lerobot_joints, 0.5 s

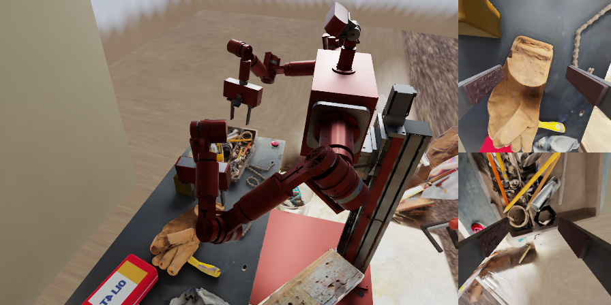R joints 164 -77 -128 -89 66 130 -16, 365 -217 105, 5 8 -99, 96 -27 3, 72. L joints -133 -78 141 -116 -57 122 13, 353 252 78, -5 -9 -99, -100 1 5, 94. Camera 86 934 865, 21 -75 -63, -96 -27 -1
{"right_j1.pos": 163.8, "right_j2.pos": -77.2, "right_j3.pos": -127.7, "right_j4.pos": -89.3, "right_j5.pos": 66.3, "right_j6.pos": 130.2, "right_j7.pos": -15.8, "right_grip.pos": 77, "left_j1.pos": -133.1, "left_j2.pos": -77.6, "left_j3.pos": 140.7, "left_j4.pos": -116.3, "left_j5.pos": -56.5, "left_j6.pos": 122.2, "left_j7.pos": 13.5, "left_grip.pos": 100}

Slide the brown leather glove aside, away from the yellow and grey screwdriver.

{"right_j1.pos": 164.0, "right_j2.pos": -86.6, "right_j3.pos": -128.4, "right_j4.pos": -79.0, "right_j5.pos": 58.9, "right_j6.pos": 128.3, "right_j7.pos": -28.7, "right_grip.pos": 75, "left_j1.pos": -130.6, "left_j2.pos": -78.8, "left_j3.pos": 146.8, "left_j4.pos": -116.0, "left_j5.pos": -52.5, "left_j6.pos": 115.5, "left_j7.pos": 31.0, "left_grip.pos": 100}
